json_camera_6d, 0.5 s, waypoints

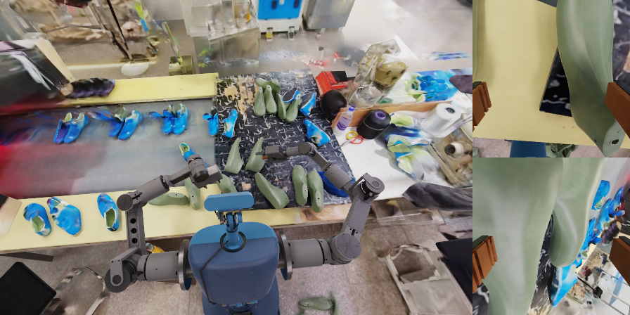R 146 -10 1212, -78 11 61, -61 -32 -72, 68. L -125 140 1087, 15 45 88, 91 -40 5, 68. Camera 1138, -3 -53 -85
{"right": {"position": [0.146, -0.010, 1.212], "rotation": [-0.121, 0.941, -0.316, -0.611, -0.321, -0.724], "gripper": 0.068}, "left": {"position": [-0.125, 0.140, 1.087], "rotation": [-0.375, -0.799, 0.470, 0.915, -0.401, 0.048], "gripper": 0.068}}

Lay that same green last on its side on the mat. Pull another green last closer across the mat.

{"right": {"position": [0.145, -0.006, 1.213], "rotation": [-0.117, 0.940, -0.321, -0.610, -0.323, -0.724], "gripper": 0.068}, "left": {"position": [-0.233, 0.151, 1.099], "rotation": [-0.323, -0.836, 0.444, 0.930, -0.367, -0.012], "gripper": 0.068}}
